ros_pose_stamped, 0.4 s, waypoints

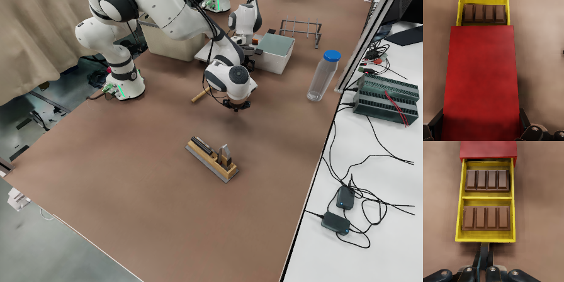R 562 -401 22, -15 39 -91, 93 37 0, 9. L 477 -171 19, 14 -40 -91, -94 -34 0, 79. Camera 862 -1147 851, -31 50 -81, 88 48 -3
right_pose: {position: {x: 0.5618, y: -0.4007, z: 0.0217}, orientation: {x: -0.549, y: -0.808, z: -0.121, w: 0.174}}
right_gripper: {position: 0.0087}
left_pose: {position: {x: 0.4773, y: -0.1706, z: 0.0185}, orientation: {x: 0.798, y: -0.563, z: 0.176, w: 0.124}}
left_gripper: {position: 0.0790}

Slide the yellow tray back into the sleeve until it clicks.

right_pose: {position: {x: 0.5284, y: -0.3276, z: 0.0284}, orientation: {x: -0.565, y: -0.796, z: -0.124, w: 0.179}}
right_gripper: {position: 0.0000}
left_pose: {position: {x: 0.4758, y: -0.1731, z: 0.0196}, orientation: {x: 0.797, y: -0.564, z: 0.175, w: 0.128}}
left_gripper: {position: 0.0387}
